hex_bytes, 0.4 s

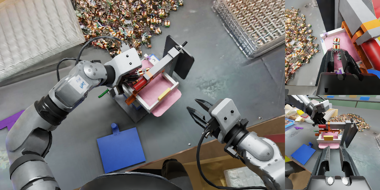R 125 539 133, -62 40 67, 73 0 68, 22. L -17 601 241, 64 70 32, 39 7 -92, 18. Camera 718, 0 96 28, 100 0 0

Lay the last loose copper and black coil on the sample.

800800800800800800B978017F67FE800800800FFF
